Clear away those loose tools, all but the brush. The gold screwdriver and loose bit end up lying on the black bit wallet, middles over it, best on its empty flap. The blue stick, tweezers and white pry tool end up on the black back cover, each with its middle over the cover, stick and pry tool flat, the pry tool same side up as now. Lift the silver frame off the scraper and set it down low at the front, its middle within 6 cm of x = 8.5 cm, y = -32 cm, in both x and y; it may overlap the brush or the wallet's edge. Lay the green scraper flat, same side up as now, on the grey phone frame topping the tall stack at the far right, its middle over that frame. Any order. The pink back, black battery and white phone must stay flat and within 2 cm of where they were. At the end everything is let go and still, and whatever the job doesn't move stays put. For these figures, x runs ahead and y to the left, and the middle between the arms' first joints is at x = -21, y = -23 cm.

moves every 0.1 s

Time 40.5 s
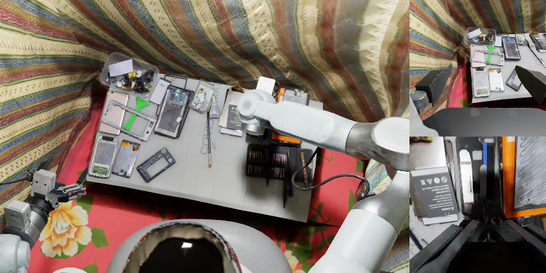C577 R541832337515598515595489472007e595709288 L411782301523558578596500472093e401727152

R504511520501500502494
R502515515e497514498
R502514510500499501494e497515498
R500513505
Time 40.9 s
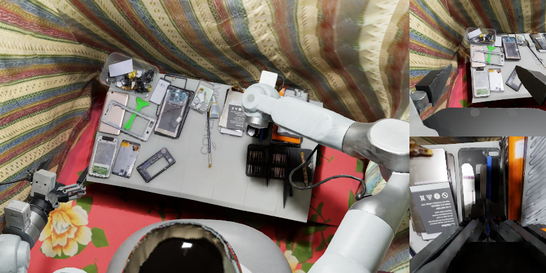C577 R542837344513598516596492473007e593713288 L411782301523558578596500472093e401727152

R500512502
R499509500
R500504500500501499514
R500501500500501499509
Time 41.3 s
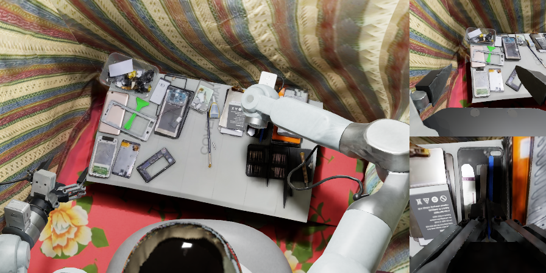C577 R542840344513598516596492473011e592715288 L411782301523558578596500472093e401727152

R500501500500500500506
hold
hold
hold
R501493500
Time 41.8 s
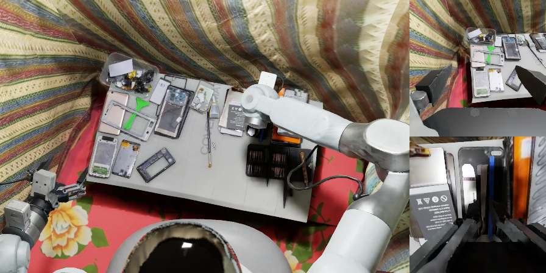C577 R542840344513598516596492473015e592715288 L411782301523558578596500472093e401727152

R500485500
R498487501
R497494501
R498498499
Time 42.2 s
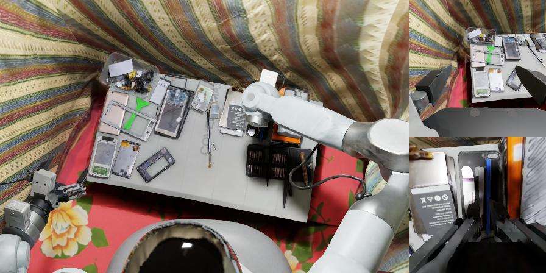C577 R542836344513598516596492472015e594713288 L411782301523558578596500472093e401727152

hold
hold
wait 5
R495489497499497501500
R489479493498494501500
